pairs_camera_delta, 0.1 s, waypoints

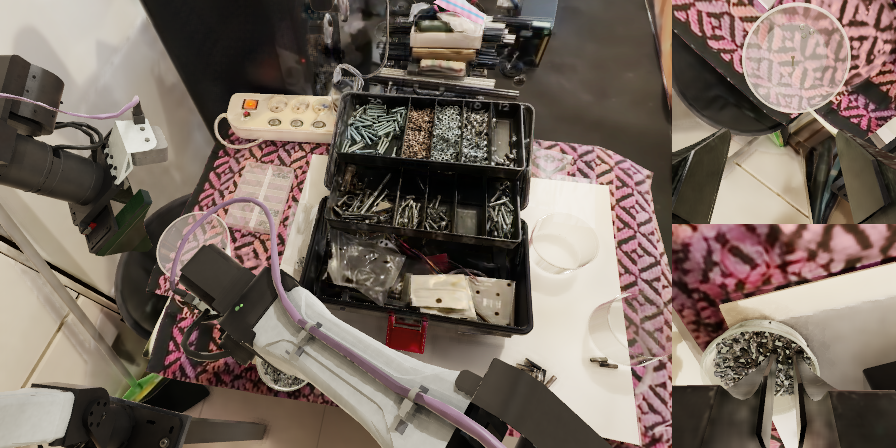R -77 174 602, -19 32 93, 44 -82 37, 15. L -286 -8 575, 47 22 85, 49 74 -46, 86. Camera 646, -11 -46 -88

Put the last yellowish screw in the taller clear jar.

R: position x=+1 y=+3 z=+2 rotation rx=-0.4 ry=+0.6 rz=-0.3 grip=-11 | L: position x=+0 y=-1 z=+1 rotation rx=+0.2 ry=+0.0 rz=-0.3 grip=+1
